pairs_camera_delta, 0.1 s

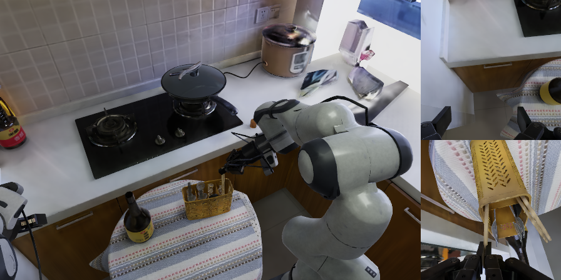R 47 122 1157, -79 53 31, 9 60 -80, 5. L -502 236 785, -20 26 94, 93 -26 27, 87. Camera 1145, 0 -67 -74

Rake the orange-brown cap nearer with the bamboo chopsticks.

R: position x=-2 y=+10 z=+3 rotation rx=+0.1 ry=-1.4 rz=-1.7 grip=-5 | L: grip=+1
